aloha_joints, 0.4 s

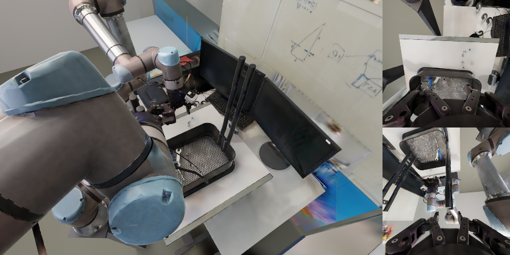R joints 56 -92 60 -2 -57 -159, 313 -197 590, -27 85 -46, -95 -30 0, 55. L joints 42 -102 121 -121 -92 10, 384 80 218, 13 -19 -97, 85 53 1, 80. Camera 438 -502 941, -1 58 -81, 100 2 0
[0.731, -1.781, 2.111, -2.117, -1.599, 0.171, 0.92, 0.981, -1.607, 1.053, -0.030, -0.993, -2.784, 0.63]

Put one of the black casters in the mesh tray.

[0.924, -1.876, 1.972, -1.839, -1.619, 0.302, 0.92, 0.981, -1.607, 1.053, -0.030, -0.993, -2.784, 0.63]
